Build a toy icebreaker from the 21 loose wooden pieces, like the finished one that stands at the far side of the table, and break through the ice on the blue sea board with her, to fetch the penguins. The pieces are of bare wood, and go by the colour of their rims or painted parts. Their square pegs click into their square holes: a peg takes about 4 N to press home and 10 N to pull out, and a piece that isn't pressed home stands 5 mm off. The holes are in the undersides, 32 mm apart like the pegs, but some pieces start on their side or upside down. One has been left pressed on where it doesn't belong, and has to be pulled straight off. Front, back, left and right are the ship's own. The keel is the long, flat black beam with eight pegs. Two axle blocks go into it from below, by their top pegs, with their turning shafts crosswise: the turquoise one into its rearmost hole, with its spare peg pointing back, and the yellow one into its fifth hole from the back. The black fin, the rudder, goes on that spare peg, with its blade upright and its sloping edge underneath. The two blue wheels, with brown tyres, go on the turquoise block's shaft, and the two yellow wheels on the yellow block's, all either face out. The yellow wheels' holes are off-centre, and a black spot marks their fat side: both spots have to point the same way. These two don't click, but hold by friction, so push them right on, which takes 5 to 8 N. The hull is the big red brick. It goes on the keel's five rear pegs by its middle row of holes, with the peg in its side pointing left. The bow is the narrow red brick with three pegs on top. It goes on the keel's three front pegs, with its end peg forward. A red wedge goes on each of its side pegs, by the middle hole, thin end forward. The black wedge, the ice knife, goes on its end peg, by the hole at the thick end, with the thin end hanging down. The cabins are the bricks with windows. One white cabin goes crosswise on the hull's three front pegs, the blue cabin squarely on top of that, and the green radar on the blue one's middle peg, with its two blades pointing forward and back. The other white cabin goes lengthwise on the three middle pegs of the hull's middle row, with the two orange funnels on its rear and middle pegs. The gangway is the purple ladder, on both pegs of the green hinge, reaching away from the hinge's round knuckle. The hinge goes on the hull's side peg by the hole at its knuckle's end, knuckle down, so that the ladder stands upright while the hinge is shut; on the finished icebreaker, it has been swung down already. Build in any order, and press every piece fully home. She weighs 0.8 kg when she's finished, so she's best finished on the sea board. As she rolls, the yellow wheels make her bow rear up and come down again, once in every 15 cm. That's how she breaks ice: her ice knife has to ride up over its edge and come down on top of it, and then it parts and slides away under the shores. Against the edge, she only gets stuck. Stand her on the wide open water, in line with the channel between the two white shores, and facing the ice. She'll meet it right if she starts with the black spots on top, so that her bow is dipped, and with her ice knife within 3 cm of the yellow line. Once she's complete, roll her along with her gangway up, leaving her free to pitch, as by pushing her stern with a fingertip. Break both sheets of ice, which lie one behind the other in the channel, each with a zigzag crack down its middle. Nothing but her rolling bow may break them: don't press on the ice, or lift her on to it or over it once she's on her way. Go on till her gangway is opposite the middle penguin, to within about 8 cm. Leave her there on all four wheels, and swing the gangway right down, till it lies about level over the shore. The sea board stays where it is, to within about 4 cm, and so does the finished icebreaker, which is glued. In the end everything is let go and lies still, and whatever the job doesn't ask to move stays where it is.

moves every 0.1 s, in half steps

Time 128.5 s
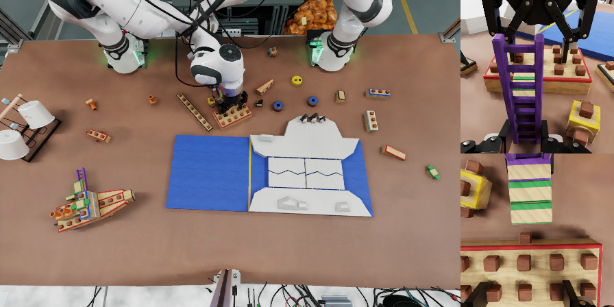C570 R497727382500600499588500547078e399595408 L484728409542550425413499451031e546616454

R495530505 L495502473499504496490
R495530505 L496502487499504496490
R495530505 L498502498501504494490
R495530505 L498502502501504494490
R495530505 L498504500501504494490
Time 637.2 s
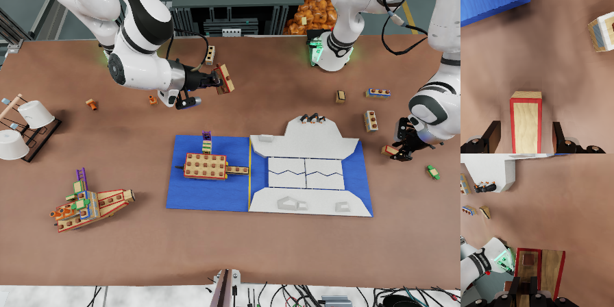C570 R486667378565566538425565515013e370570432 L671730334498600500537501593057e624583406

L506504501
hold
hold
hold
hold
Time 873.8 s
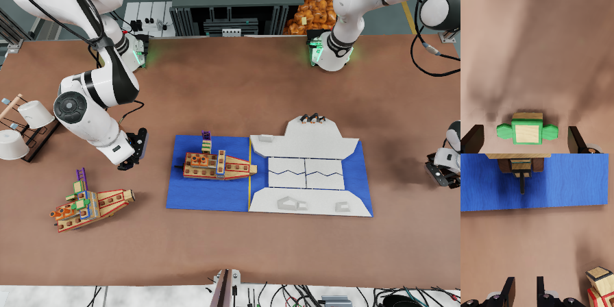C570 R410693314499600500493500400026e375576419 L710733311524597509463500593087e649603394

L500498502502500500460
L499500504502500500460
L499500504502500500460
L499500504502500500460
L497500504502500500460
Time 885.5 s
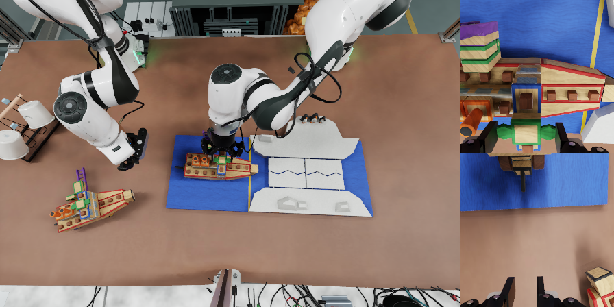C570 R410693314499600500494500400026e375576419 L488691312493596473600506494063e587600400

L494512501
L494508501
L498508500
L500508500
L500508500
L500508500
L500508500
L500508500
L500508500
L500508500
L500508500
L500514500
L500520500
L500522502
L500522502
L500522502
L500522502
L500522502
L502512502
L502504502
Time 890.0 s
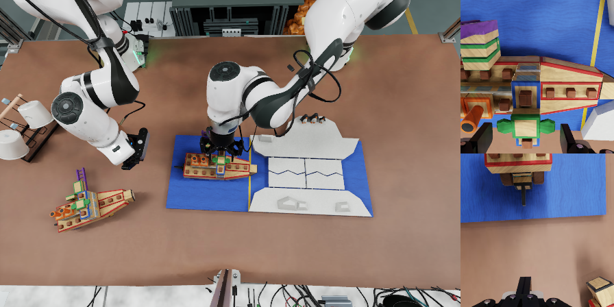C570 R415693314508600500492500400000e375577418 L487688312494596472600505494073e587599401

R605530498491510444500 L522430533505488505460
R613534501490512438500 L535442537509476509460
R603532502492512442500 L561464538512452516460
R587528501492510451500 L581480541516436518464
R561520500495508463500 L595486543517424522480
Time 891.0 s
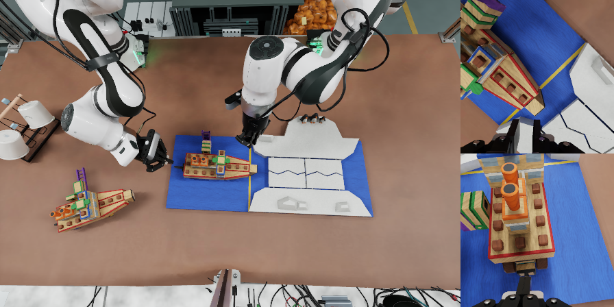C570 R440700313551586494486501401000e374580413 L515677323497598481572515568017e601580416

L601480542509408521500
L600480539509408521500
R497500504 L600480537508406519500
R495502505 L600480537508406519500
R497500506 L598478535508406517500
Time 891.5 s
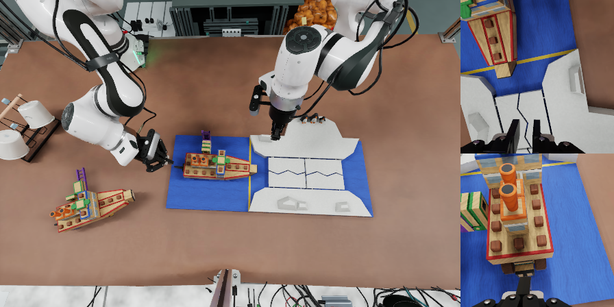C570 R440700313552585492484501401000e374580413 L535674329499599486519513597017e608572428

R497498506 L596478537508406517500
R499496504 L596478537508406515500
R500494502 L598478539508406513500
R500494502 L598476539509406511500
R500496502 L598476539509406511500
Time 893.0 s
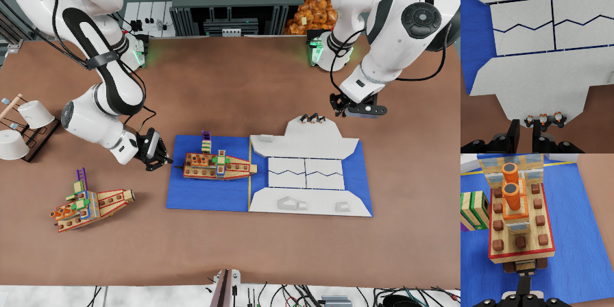C570 R440700313552585492484500401000e374579413 L589667345503600500401503512017e616564456

L507488507499478506500
L497488504499486506500
L492490501499492506500
L490490501499496506500
L488490498499496506500
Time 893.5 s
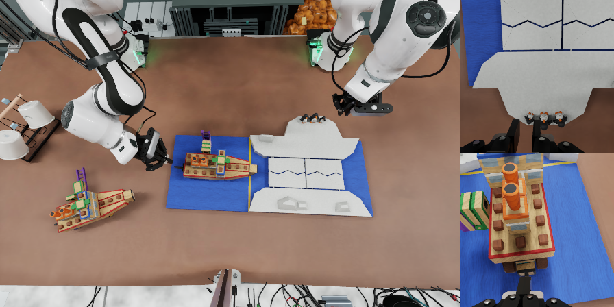C570 R440700313552585492484500401000e374579413 L590667346503600501400502506017e616564457

L488490498499498506500
L492490499
L494490497
L496494497
L498496498
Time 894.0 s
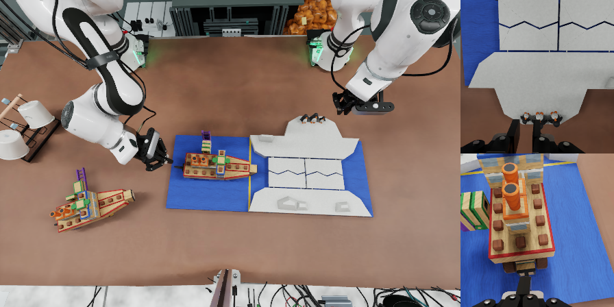C570 R440700313552585492484500401000e374579413 L589665346500600500400500504017e616564458

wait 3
R504518499
R506534499
R512560498
R517580494
R528574490
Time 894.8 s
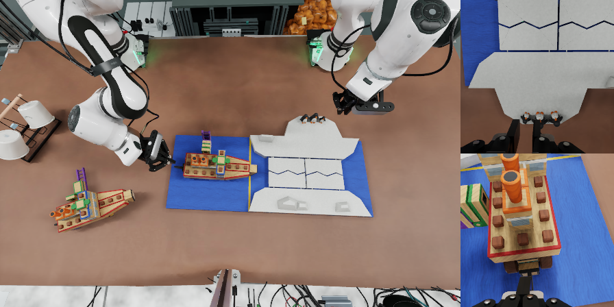C570 R441705315552585493484502401000e374581411 L589665346500600500400500505017e616564458

R536558487
R545532482
R551512481
R555502479
R559500480
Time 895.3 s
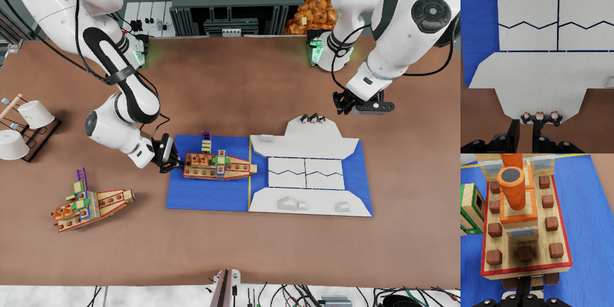C570 R448712315552585494486501401000e378585407 L589665346500600500400500505017e616564458

R561502480
R563504480
R565506480
R565506480
R565506478
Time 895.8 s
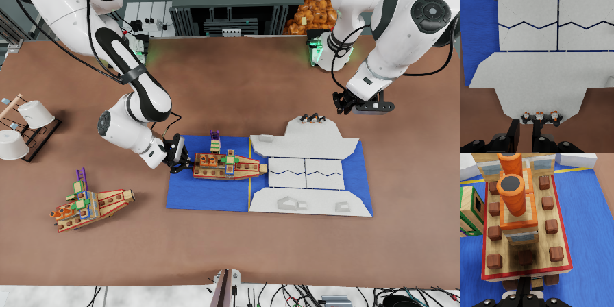C570 R459711314553585493485502401000e382587405 L589665346500600500400500505017e616564458

R565506478498502502500
R565506478496504499500
R563508478496506499500
R563508480496508497500
R561508480496508497500
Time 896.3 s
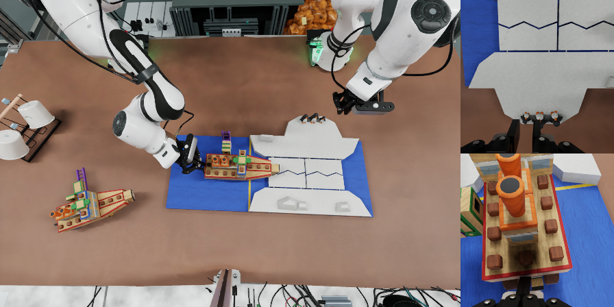C570 R469711314554584492484502401000e385590404 L589665346500600500400500505017e616564458

R561508480497508496500
R561508480497510494500
R561508478497510494500
R563508478497510492500
R563506480497510492500
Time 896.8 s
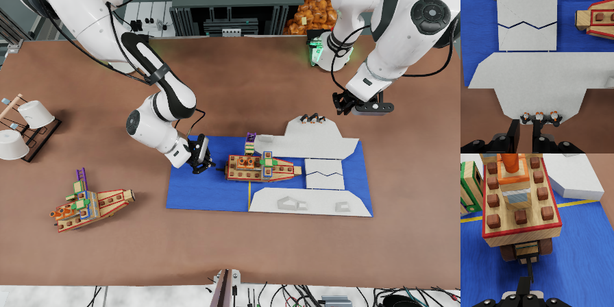C570 R480712313557582490480501402000e389594402 L589665346500600500400500505017e616564458

R565506480495512491500
R565504480495512491500
R567504481497512492500
R567504481497512490500
R569502481497512490500
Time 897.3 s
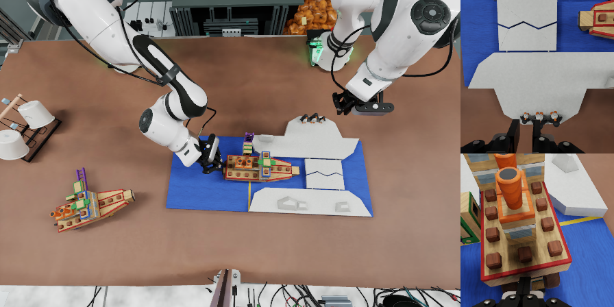C570 R490712313560579486476501403000e393598401 L589665346500600500400500505017e616564458

R569504481497512490500
R571502481497512490500
R573502481495512489500
R575500480495512489500
R577500482495512489500
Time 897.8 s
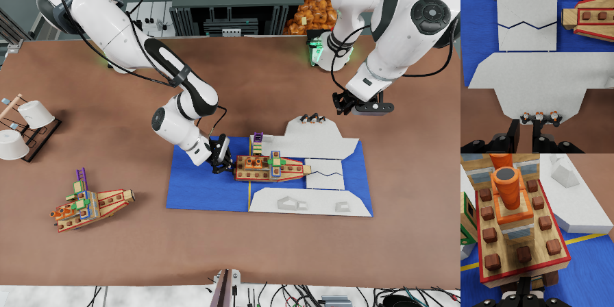C570 R500712312562576482472500404000e397603399 L589665346500600500400500505017e616564458

R575500482496512487500
R575500482496512487500
R571500479498512488500
R569502479497512490500
R568502477495512489500
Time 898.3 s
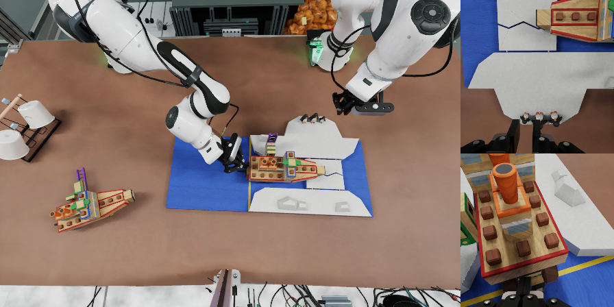C570 R511712312565573479468501405000e401608399 L589665346500600500400500505017e616564458

R568502477495512489500
R565502478495512489500
R565502478495512489500
R565502478495512489500
R566502476493512489500
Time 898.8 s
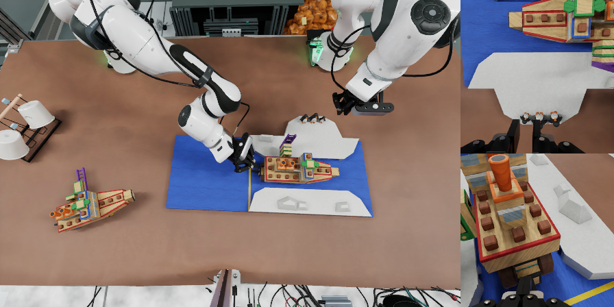C570 R523712312568569474464501407000e408615399 L589665346500600500400500505017e616564458

R566502476493512491500
R566502476493512491500
R568502477493512491500
R568500477493512491500
R570500477491512491500
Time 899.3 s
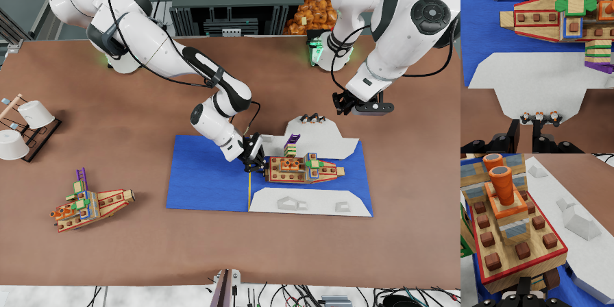C570 R533713311570565470459502409000e414623401 L589665346500600500400500505017e616564458

R570500477491510491500
R572498477491510491500
R570498477489510490500
R570498477489510490500
R563498478489510492500
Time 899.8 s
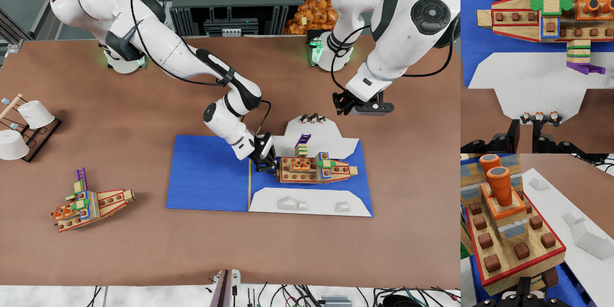C570 R543713311571562466455503411000e420632404 L589665346500600500400500505017e616564458

R557498477491508493500
R541500479491506495500
R527500481492504497500
R512500483
R506498483
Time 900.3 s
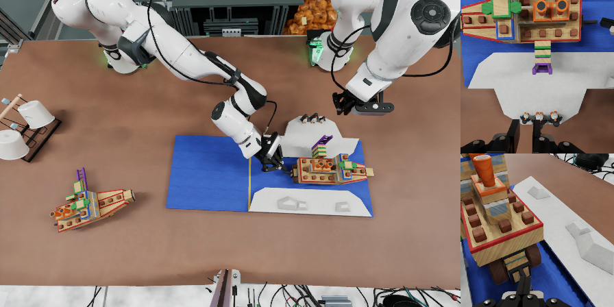C570 R550713310571559461452501413000e425642408 L589665346500600500400500505017e616564458

R504496486
R504498488
R503502492
R503504496
R502504498
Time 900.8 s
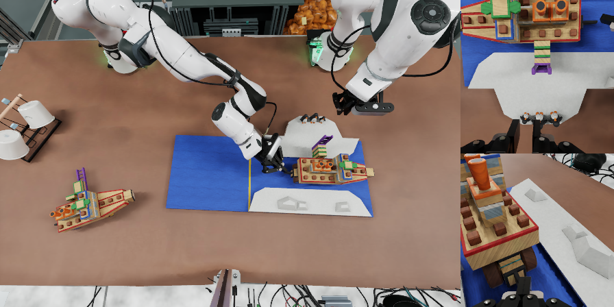C570 R550713308571558460451500413000e425644408 L589665346500600500400500505017e616564458

hold
hold
hold
hold
hold
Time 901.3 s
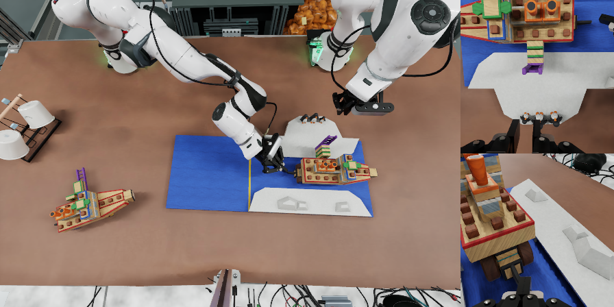C570 R550713308571558460451500413000e425645408 L589665346500600500400500505017e616564458

hold
hold
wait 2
R484490502502498502500 L500506488
R471480502504496503500 L497512475500498500500
R447462503505494507500 L494524455500496500500
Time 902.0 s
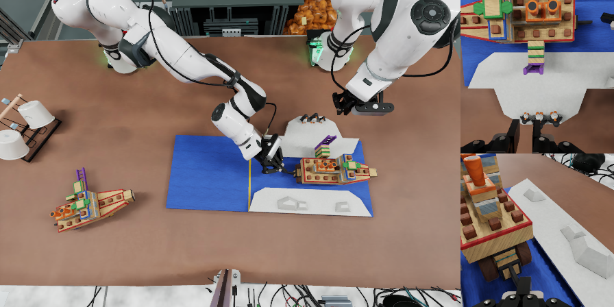C570 R549712307571558460451500413000e424643407 L589666346500600500400500505017e616564457

R428446509505490509500 L489534432500494500500
R405422518506486513500 L490536426
R389406530508482515500 L491536430
R365392541510480519500 L495528447
R346386548511478524500 L497518461
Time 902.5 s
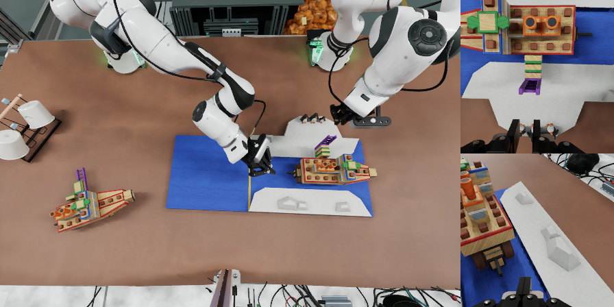C570 R533698303569563466455500411000e414620403 L587670338499600502400499502017e617565448

R321406553512480530500 L500510472
R305430555514482534500 L501504478
R289468551515486538500 L500504484
R284494546515490542500 L500506488
R287512542517494543500 L501506494
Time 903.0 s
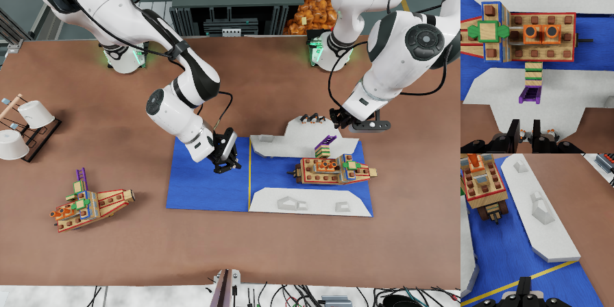C570 R504686304559577476463500407000e398595407 L587670336500600500400500502017e617565446

R293516539517498541500 L501504496
R300516536515498538500
R304512534515498538500
R306510533515498538500
R310508531515498536500
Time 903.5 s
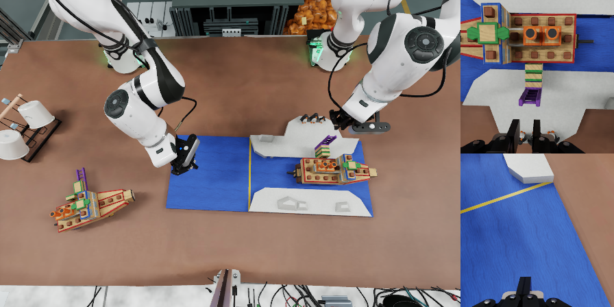C570 R465690305536592485463500407000e388584412 L587671335500600500400500502017e617566445

R312506530515498536500
R315508528515496536500
R323506527516496534500
R331506526516496532500
R357504525512498528500
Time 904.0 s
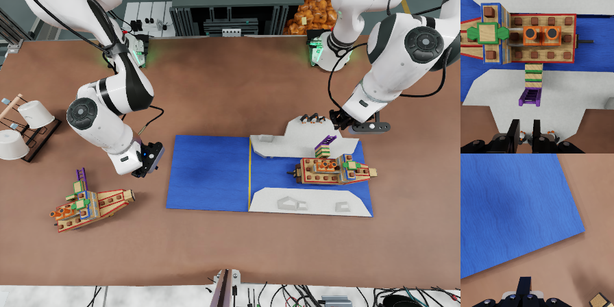C570 R425693306510599496462500407000e382581414 L587671335500600500400500502017e617566445

R382504525511496524500
R420502524508496517500
R448500523507496511500
R477498523503496504500
R495496522
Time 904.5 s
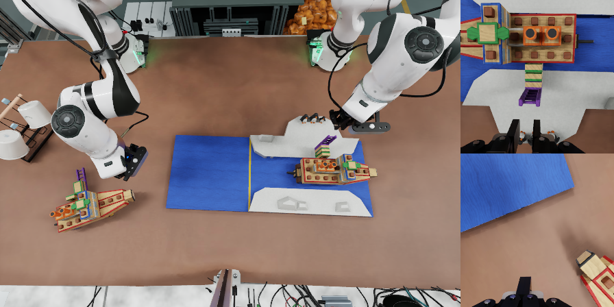C570 R409694306499600500462500408000e379580414 L587671335500600500400500502017e617566445

R503496521
R507494521
R507494521
R507494521
R508494519
R508494515
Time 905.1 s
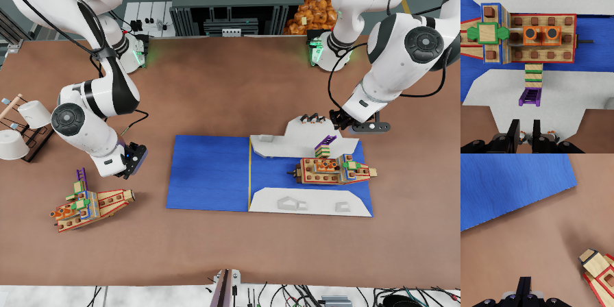C570 R409694308499600500462500407000e379580415 L587671335500600500400500502017e617566445

R507496509
R504500503
hold
R499504496
R499504494
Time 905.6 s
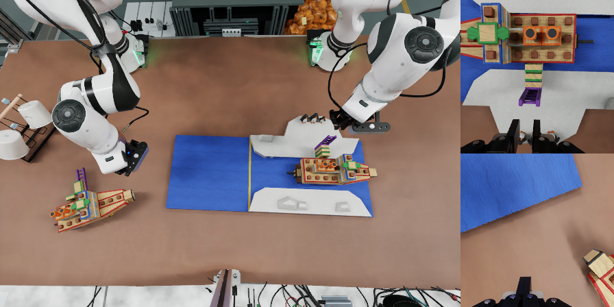C570 R410693310499600501463500407000e379579416 L587671335500600500400500502017e617566445

R499502494
R499502494
R499502494
R501502494
R501502494
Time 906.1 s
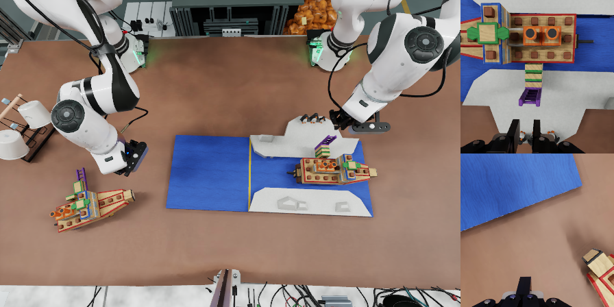C570 R409693309499600501464500407000e378579416 L587671335500600500400500503017e617566444

R503502494
R503502494
R503502494 L501510492
R503502494 L500522482
R503502496 L501542462
R503502496 L499562443
R503502496 L496580441
L495590445
L494590457
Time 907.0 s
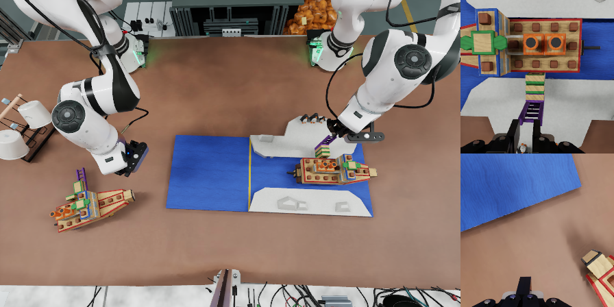C570 R410693309499600500464500407000e379579416 L588678331501600500400501503017e617567439

L496584467
L497568492
L498552514
L501546536
L501542551
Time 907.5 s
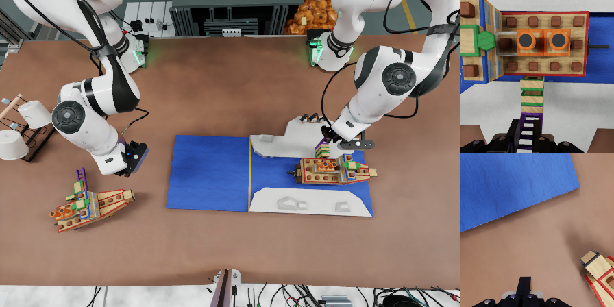C570 R410693308499600500464500407000e379579415 L587690331501600501400501503017e617568433

L500544561
L500542564
L498546564
L496548560
L495556554
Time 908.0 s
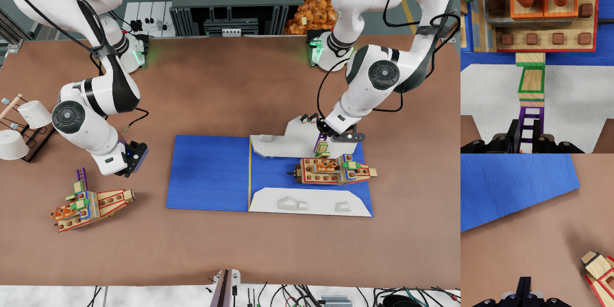C570 R410693308499600500464500407000e379579415 L588698341502600501400502504017e617568436

L495560550
L494564542
L494566533
L493562523
L492558515
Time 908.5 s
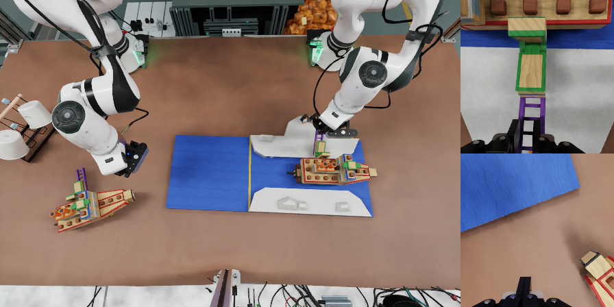C570 R410693308499600500464500407000e379579415 L588707347501600500400501503017e617568436

L491556507
L490554501
L488554498
L488554496
L489552494
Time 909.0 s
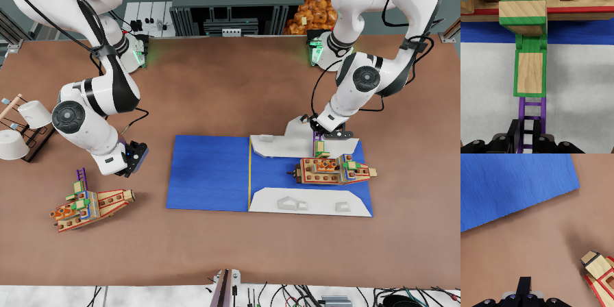C570 R410693308499600500464500407000e379579415 L587713348501600500400501503017e617569432

L489550494
L491540493
L493532493
L495524493
L495520493
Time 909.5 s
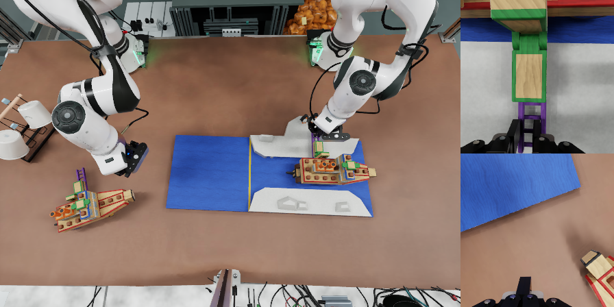C570 R410693309499600500464500407000e379579415 L587716348501600501400501503017e617570428

L495520493
L495518493
L497514496
L499508496
L499502496
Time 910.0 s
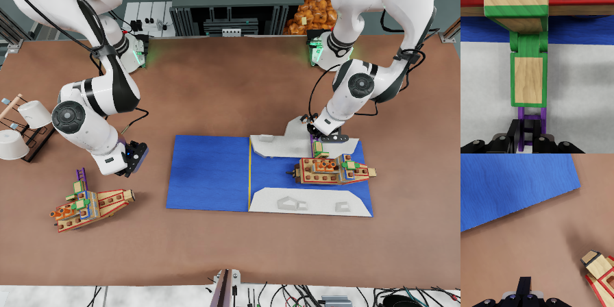C570 R410693309499600500464500407000e379579415 L586719348500600500400500502017e617571426

L499498496
L498496498
L500496498
L500496500
hold
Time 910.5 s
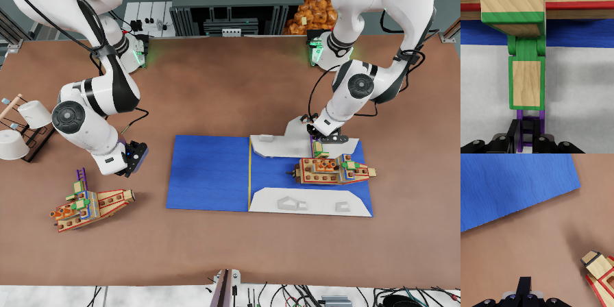C570 R410693309499600500464500407000e379579415 L586719347500600500400500502017e617571426

L502498502
L504498503
L504498503
L504498503
L504482503500498500536
L504466503500498500536
L503426504500498500534
L503386506500498500520
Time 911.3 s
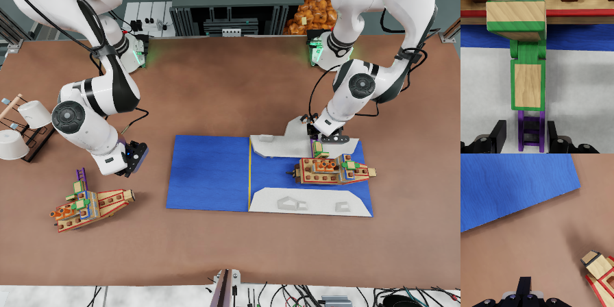C570 R410693309499600500464500407000e379579415 L586717346500600500400500502046e617571426

L501346508500500500507
L498320512
L498330518
L495350520
L493392521
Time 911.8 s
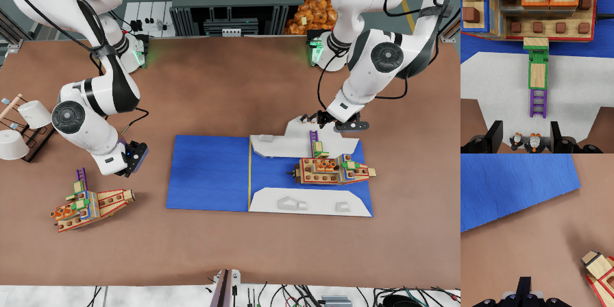C570 R410693309499600500464500407000e379579415 L587688345503600499400503500053e616565446

L491426519501504506500
L490462517503504506500
L490482515503504506500
L490492513503504506500
L490494513503504506500
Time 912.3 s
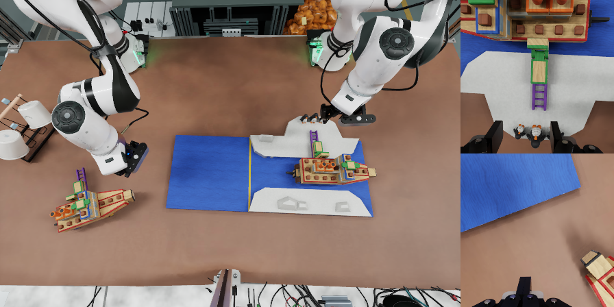C570 R410693309499600500464500407000e379579415 L588682346503600499400503500053e616565451

L490494513503504506500
L490494513503504506500
L493492509
L497492506
L499492504
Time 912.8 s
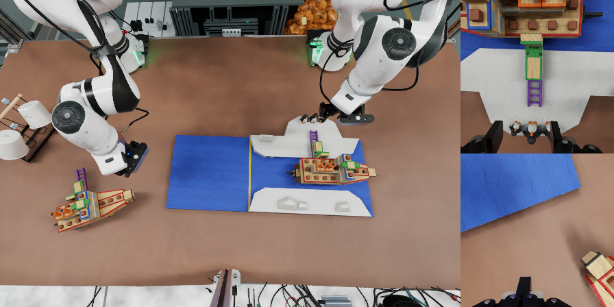C570 R410693309499600500464500407000e379579415 L586681347500600501400500502053e616565451

L502494502
L502496502
hold
hold
L502504500
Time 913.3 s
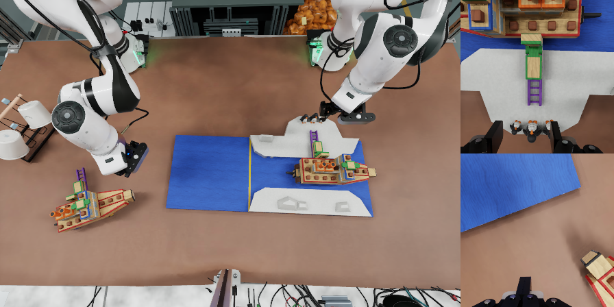C570 R410693309499600500464500407000e379579415 L586680347500600500400500502053e616565452

L502504500
L502504500
L500504502
L500504502
hold
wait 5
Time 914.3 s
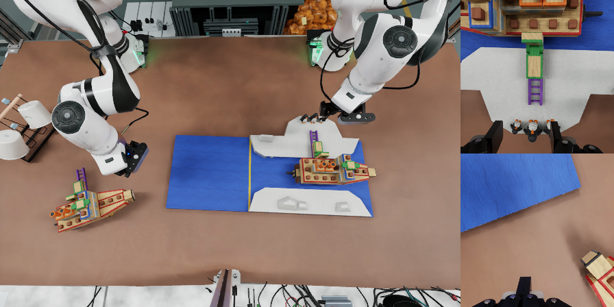C570 R410693309499600500464500407000e379579415 L586681347500600501400500502053e616565452

R500500502500500500540
R500500502500500500540
R500500502500500500540
R500500502500500500540
R500500502500500500536
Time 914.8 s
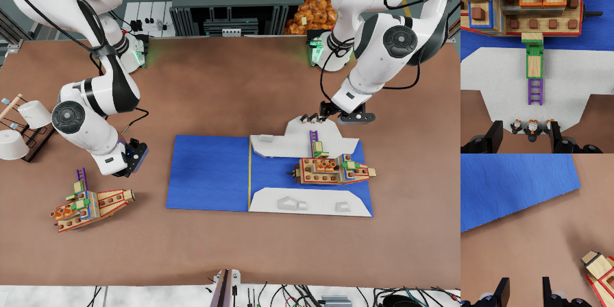C570 R410693309499600500464500407044e379579415 L586681347500600501400500502053e616565452

R500500502500500500524
R500500502500500500512
hold
hold
hold
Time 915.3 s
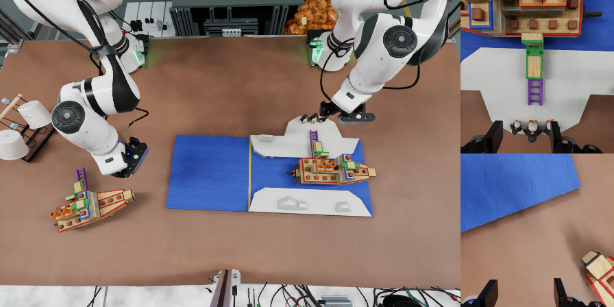C570 R410693309499600500464500407062e379579415 L586681347500600501400500502053e616565452

hold
hold
hold
hold
hold
